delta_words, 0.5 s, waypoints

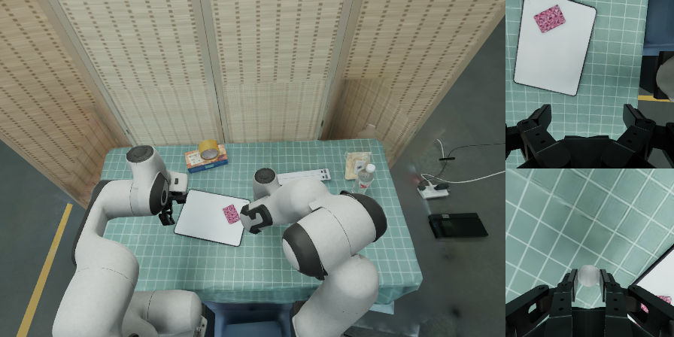R 22 1170 501, 2 100 1, -88 2 -47, 26. L -300 943 423, 1 100 -4, 3 -4 -100, 85. Camera 1251, -2 85 53, 100 3 0

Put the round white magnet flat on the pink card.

R left 127 down 7 away 29 cw 2 tipleft 1 close 26
